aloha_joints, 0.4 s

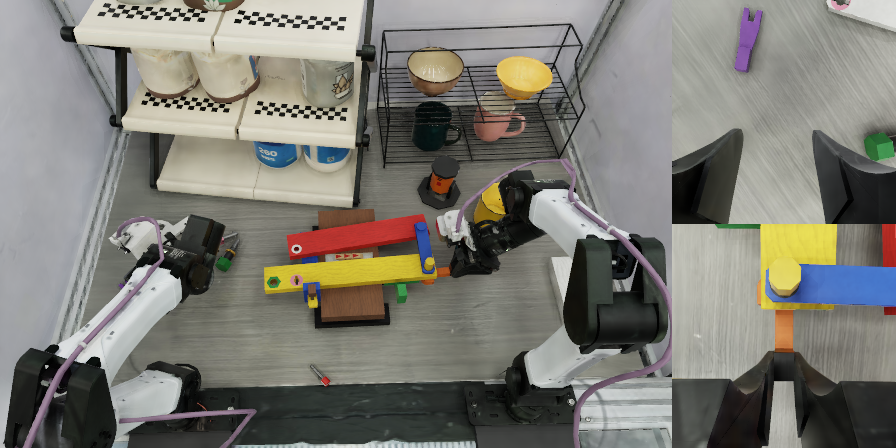R joints -1 90 56 -61 -44 -96, 245 -210 80, -4 71 -71, 100 7 1, 14. L joints -16 63 37 -45 -46 -64, 219 346 92, 39 63 -67, 83 -55 -3, 57. Camera -193 21 953, 53 0 -85, -2 -100 -1
[-0.285, 1.107, 0.639, -0.789, -0.798, -1.115, 0.55, -0.014, 1.563, 0.973, -1.056, -0.773, -1.682, 0.14]

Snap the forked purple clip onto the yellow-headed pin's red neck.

[-0.092, 1.145, 0.378, -0.350, -0.897, -1.033, 0.55, -0.014, 1.563, 0.973, -1.056, -0.773, -1.682, 0.01]
